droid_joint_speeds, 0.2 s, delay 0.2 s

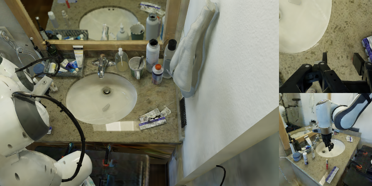R joints 41 -1 -8 -144 -15 137 -24, 384 213 165, 3 -20 -98, -92 37 -10, 49. Camera -65 -288 1186, 46 4 -89, 7 -100 -1

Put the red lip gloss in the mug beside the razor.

[0.06, -0.03, 0.03, -0.06, 0.17, 0.10, 0.04, 0.38]
